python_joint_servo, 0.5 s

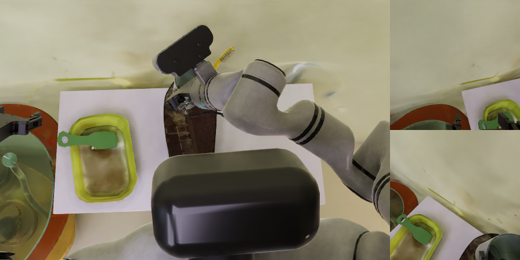R joints 41 125 -115 -97 -160 -87 202, 351 26 217, 37 31 -88, 58 -82 -5, 5. L joints 1 -119 57 117 142 97 -149, 325 324 234, 54 -15 -83, -25 -97 1, 64. Camera 5 27 1127, 28 -2 -96, -9 -100 0
right.servo_j([0.720, 2.178, -2.000, -1.691, -2.789, -1.517, 3.531])
right.gripper.move(0.005)
left.servo_j([0.018, -2.082, 0.992, 2.045, 2.476, 1.689, -2.600])
left.gripper.move(0.064)

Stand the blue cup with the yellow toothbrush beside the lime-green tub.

right.servo_j([1.181, 2.259, -2.207, -1.056, -2.677, -1.081, 3.859])
right.gripper.move(0.000)
